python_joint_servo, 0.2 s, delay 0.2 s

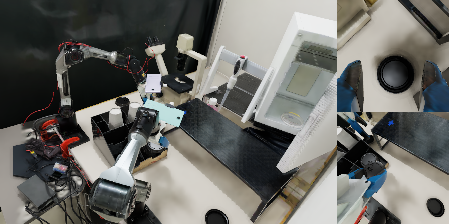R joints 34 42 -43 -2 58 143, 195 -159 163, 54 31 -79, 49 -87 -2, 72. L joints -20 96 -73 -12 46 167, 391 103 80, 37 -24 -90, -68 -73 -8, 102. Camera -299 -654 847, 59 54 -60, 74 -67 12
right.servo_j([0.594, 0.741, -0.753, -0.041, 1.015, 2.498])
right.gripper.move(0.072)
left.servo_j([-0.356, 1.684, -1.279, -0.214, 0.796, 2.915])
left.gripper.move(0.102)

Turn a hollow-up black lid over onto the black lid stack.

right.servo_j([0.674, 0.848, -0.840, -0.026, 1.025, 2.478])
right.gripper.move(0.068)
left.servo_j([-0.349, 1.735, -1.250, -0.220, 0.786, 2.927])
